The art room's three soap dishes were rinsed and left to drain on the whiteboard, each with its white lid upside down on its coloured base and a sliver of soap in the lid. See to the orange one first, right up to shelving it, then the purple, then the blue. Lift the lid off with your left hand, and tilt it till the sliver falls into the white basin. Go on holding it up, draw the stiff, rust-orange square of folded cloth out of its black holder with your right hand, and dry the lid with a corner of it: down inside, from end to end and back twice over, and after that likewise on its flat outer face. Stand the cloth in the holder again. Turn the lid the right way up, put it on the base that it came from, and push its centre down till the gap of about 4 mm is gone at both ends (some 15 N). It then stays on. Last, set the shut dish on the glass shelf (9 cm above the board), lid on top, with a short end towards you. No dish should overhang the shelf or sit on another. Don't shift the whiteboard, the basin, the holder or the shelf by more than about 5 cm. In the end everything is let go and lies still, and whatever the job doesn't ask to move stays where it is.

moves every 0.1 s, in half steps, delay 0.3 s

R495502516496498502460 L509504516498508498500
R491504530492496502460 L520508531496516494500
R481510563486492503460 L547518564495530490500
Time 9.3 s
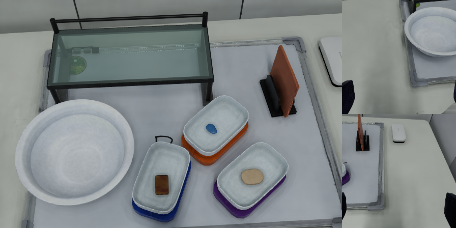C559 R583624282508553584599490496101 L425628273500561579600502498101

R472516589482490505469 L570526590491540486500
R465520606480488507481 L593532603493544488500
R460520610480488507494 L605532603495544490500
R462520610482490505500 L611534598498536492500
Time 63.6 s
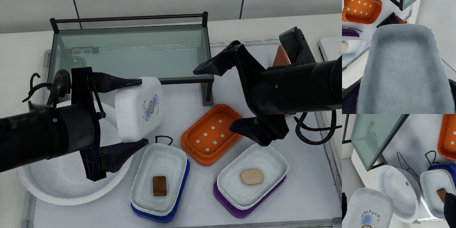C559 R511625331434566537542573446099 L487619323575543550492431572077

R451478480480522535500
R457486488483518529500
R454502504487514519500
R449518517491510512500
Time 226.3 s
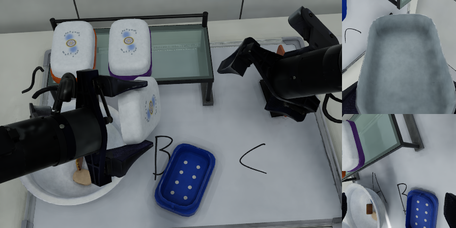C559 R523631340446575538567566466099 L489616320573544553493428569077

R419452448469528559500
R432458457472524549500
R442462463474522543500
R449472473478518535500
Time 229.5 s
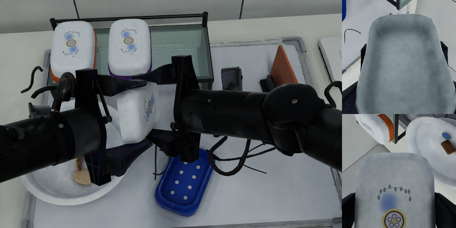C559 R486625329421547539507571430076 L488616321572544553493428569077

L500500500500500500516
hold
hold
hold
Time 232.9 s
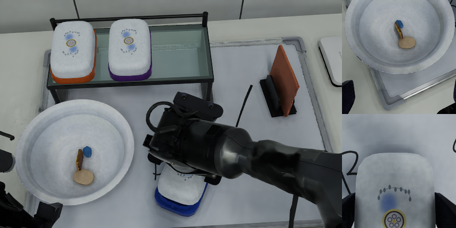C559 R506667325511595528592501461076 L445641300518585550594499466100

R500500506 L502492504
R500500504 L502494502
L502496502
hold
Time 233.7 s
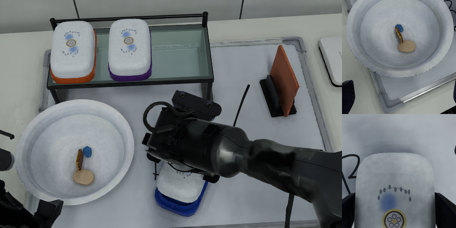C559 R506667326512595529592500461076 L445640301519584552594500466100

R500522498
R498522494504500498500
R495518490506500498500
R495516488508498498500
R495514488510498497500
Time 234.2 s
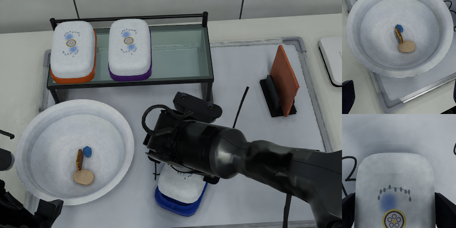C559 R506669326514594530591500459076 L445640301519583552594500466100

R497514490512498497500
R497516490514498495500
R496516492512498497500
R496514494510498497500
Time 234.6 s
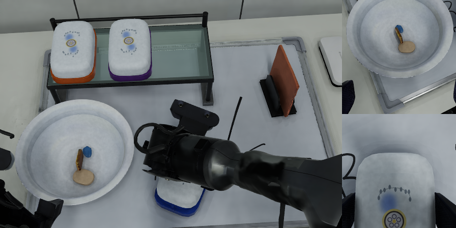C559 R505671325516592535591500459076 L445640301519583552594500466100

R498510494506498498500
R500508494
R500508494
R500508496
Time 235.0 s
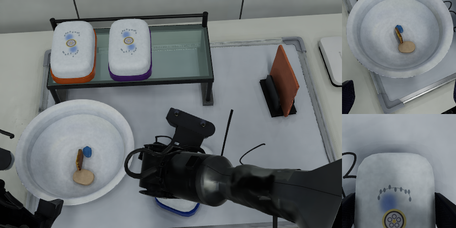C559 R505672325518589541591501459076 L445640301519583552594500466100

R500506496
R500506496
R500504496
R500504496
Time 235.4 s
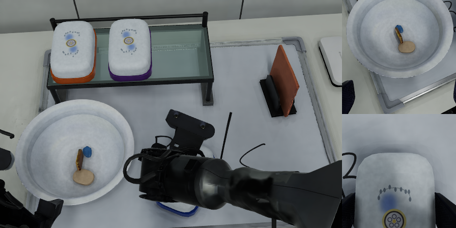C559 R505672325517589542591501459076 L445640301519583552594500466100

R500504496
R502504496
R502504496
R502504496
R500502498
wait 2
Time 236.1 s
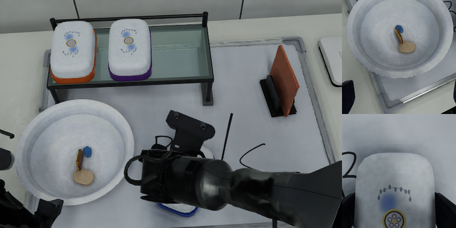C559 R505672324517589542592502460076 L445640301519583552594500466100

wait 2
R500502498498502500520
R500502498498502500520
R500502500500502500512
R500494504
R500492506
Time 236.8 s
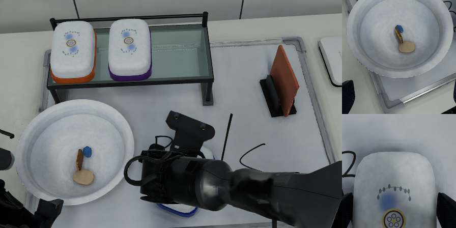C559 R505673324518589541591501459094 L445640301519583552594500466100

R500492506
R500494504
R500486504
R500478504
R500458504
R500440504
R498436502498500502500
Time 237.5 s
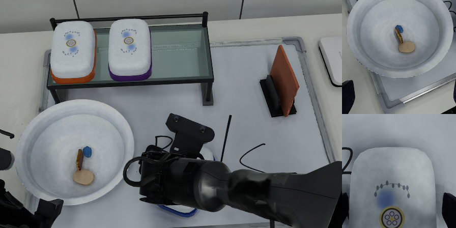C559 R505673323518589541591501459095 L445640301519583552594500466100

R498442498492500506500
R498460496484498509500
R498472496477498513500
R498482496473498517495
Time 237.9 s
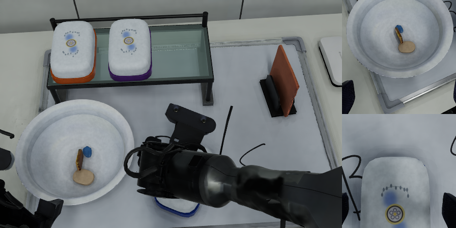C559 R504665324517590541592501460095 L445640301519583552594500466100

R498486496471500519495
R494490496471500519492
R492492496471498519492
R492498496471498515492
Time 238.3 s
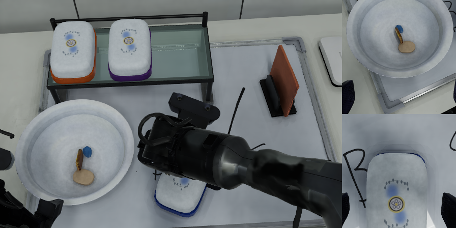C559 R504662323510595529592502461091 L445640301519583552594500466100

R494502496471498513492
R494508496472500509492
R496514496474500505492
R496516496480500503492
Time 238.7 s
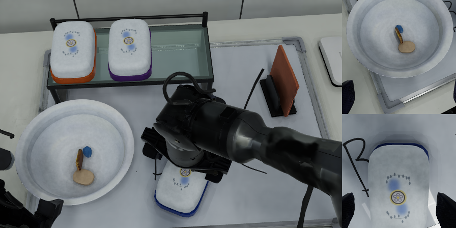C559 R503662323501599514592504461080 L445640301519583552594500466100

R496516498486498501492
R496514500490500501492
R498510500494500502492
R498504500496500502492
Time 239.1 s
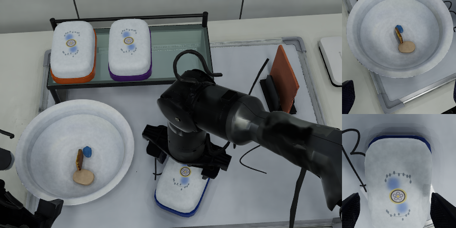C559 R503665322500600502592501460068 L445640301519583552594500466100

R498500500498500502492
R498500502498502502492
R498500502498502502492
R498500502498502502492
